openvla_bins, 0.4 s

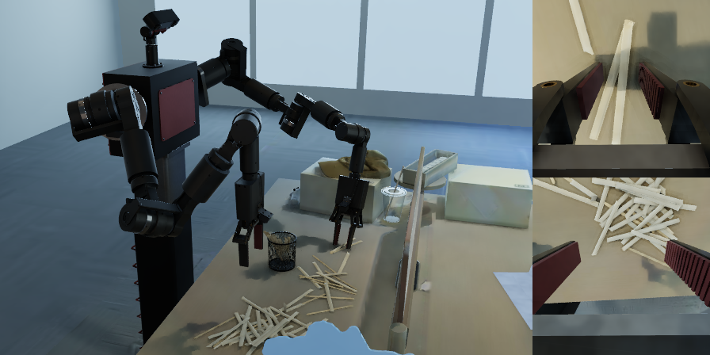R -37 203 1497, 1 93 36, -36 34 -87, 86. L 251 215 1944, -17 98 7, -83 -18 52, 40. Camera 885, 0 -94 -34

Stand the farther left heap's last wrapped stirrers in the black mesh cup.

128 128 128 128 128 128 255 124 127 133 144 131 117 122
